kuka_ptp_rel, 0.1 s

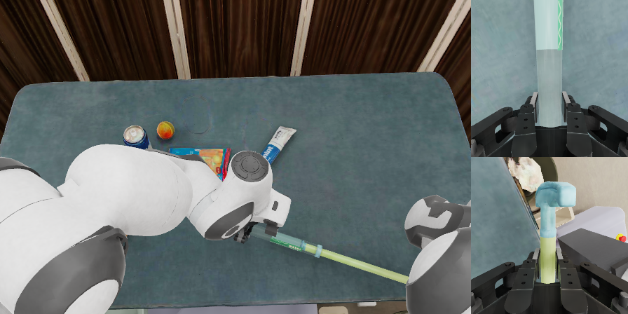R joints -24 -4 -20 -159 -12 137 31, 212 -472 80, -30 11 -95, -90 30 32, 17. L joints -19 11 -21 -146 9 156 15, 344 -51 67, 0 0 -100, -95 30 0, 27. Camera -8 -46 1052, 49 3 -87, 4 -100 -1

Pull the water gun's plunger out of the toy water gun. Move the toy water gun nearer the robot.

R: PTP_REL {A1 0.08, A2 0.07, A3 -0.04, A4 0.06, A5 0.04, A6 0.01, A7 0.00}
R: GRIP(0.0)
L: GRIP(0.0)
